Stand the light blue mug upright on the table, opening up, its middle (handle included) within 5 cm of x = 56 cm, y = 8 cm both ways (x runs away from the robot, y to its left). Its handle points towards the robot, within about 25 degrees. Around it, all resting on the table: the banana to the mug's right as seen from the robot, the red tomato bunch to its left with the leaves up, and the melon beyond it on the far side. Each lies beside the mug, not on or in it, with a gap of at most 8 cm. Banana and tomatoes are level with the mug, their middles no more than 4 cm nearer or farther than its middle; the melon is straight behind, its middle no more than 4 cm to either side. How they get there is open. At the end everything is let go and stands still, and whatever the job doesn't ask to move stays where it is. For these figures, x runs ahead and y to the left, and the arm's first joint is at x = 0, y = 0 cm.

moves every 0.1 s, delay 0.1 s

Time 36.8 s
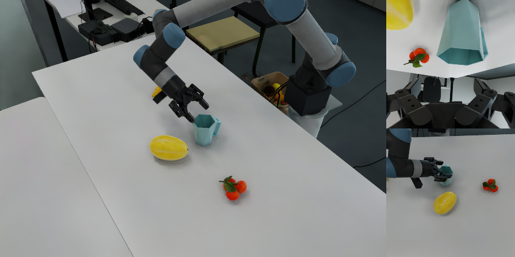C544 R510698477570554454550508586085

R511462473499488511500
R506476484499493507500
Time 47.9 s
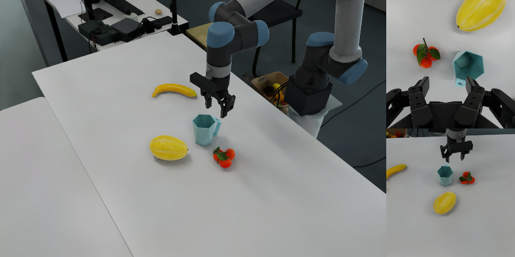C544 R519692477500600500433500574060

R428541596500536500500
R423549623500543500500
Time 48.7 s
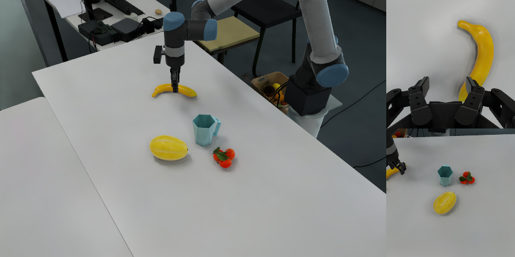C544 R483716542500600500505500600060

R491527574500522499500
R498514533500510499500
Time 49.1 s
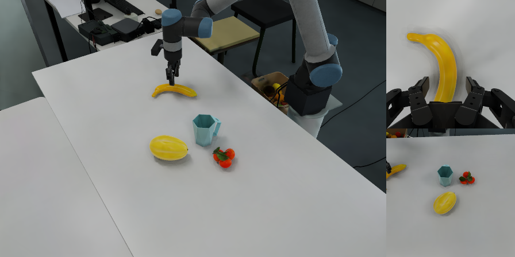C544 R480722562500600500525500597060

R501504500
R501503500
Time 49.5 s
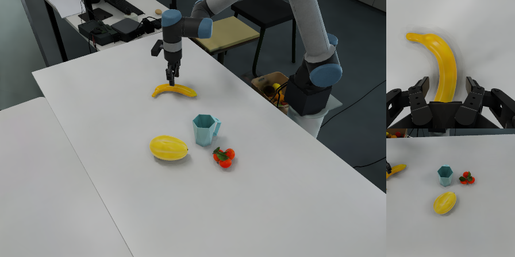C544 R480723562500600500525500597060

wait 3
R501506500
R502512499500502500500
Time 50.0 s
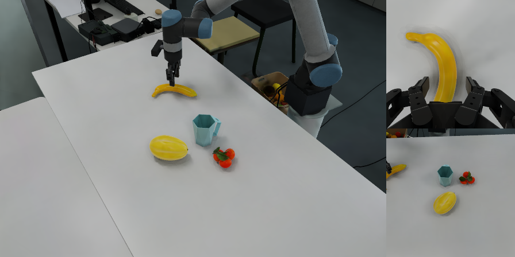C544 R480723562500600500525500597060

R502511499
R501511500
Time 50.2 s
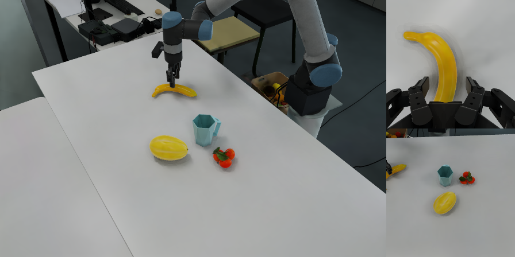C544 R481725562500600500526500596060

R500513500
R500516500
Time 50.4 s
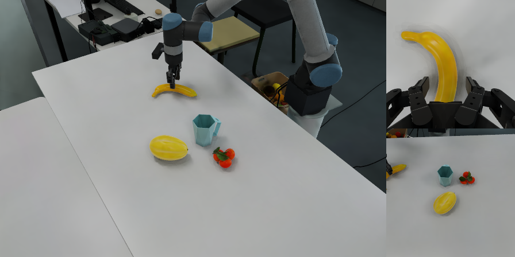C544 R481727562500600500527500596060

R500515500
R500510500
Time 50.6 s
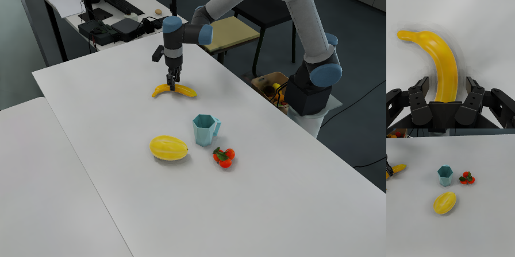C544 R481730562500600500527500596060

R500508500
R500506500
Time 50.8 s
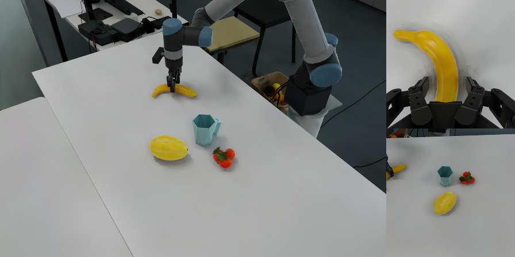C544 R481732562500600500527500596060

R501504500500500500460
R501500500500500500460
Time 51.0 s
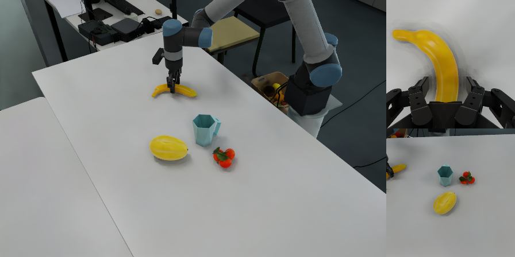C544 R481733562500600500527500596058

R500498500500500500460
R500497500500500500460
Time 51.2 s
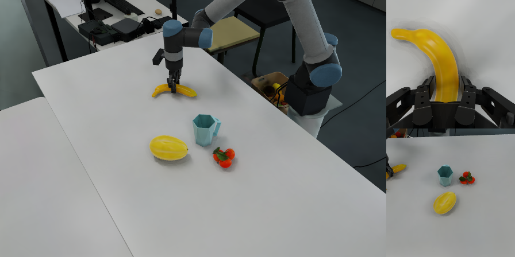C544 R481733562500600500527500596038

R499496500500500500466
R499495500500500501466
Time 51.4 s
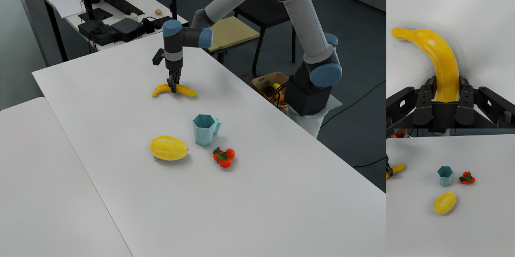C544 R481733562501600500527500596034

R499491500500500501466
R499488500
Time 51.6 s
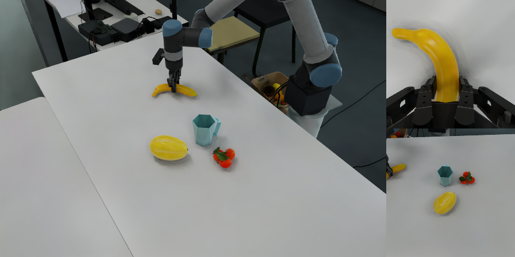C544 R481733562501600500527500596034

R500477499
R500468497500499500490
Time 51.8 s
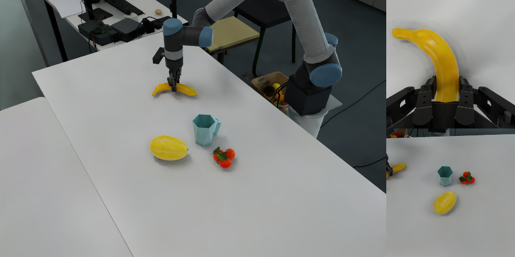C544 R481731562501600500527500596034

R499473498
R498486498
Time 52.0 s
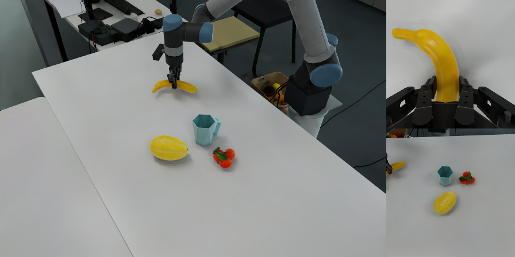C544 R482726562501600500527499596034

R498495500
R498495500
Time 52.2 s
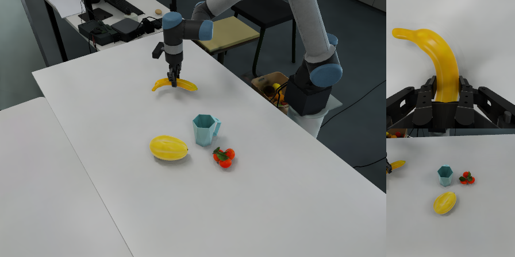C544 R482725561501600500526499596034

R498496500
R498496500
R499497500
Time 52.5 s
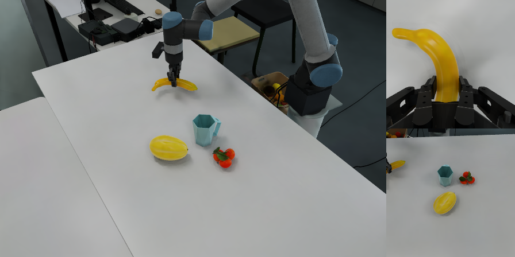C544 R481725561501600500526499596034

R499497500
hold
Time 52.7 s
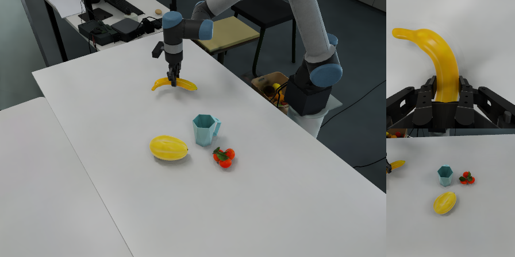C544 R481724561501600500526500596034

hold
hold
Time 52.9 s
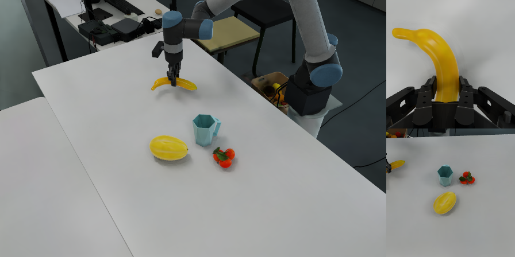C544 R481724561501600500526500596034

hold
R504502486
R516506451500498500490
R533510411
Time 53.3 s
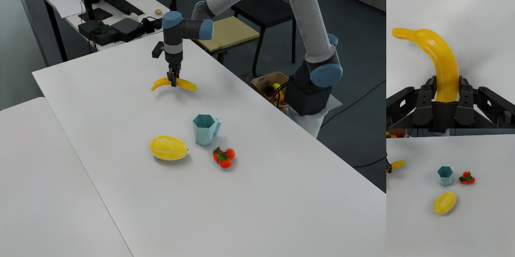C544 R482724558501600500526500597034

R549513389500497500490
R554512397500497500490
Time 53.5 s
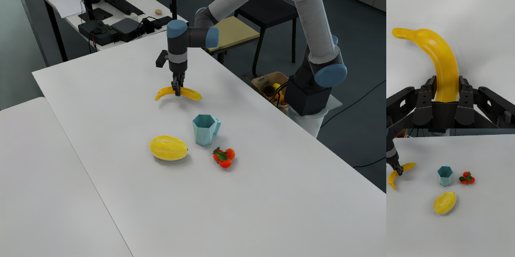C544 R488726541500600500524500597034

R544509428
R522504466
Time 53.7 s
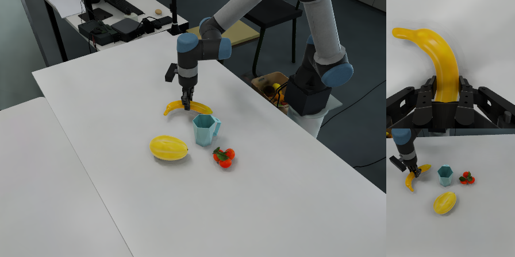C544 R498728523500600500522500598034

R507502491
hold
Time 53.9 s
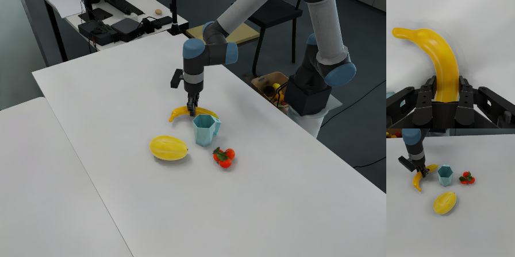C544 R501728518500600500522500598034

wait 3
R500506500
R500511500
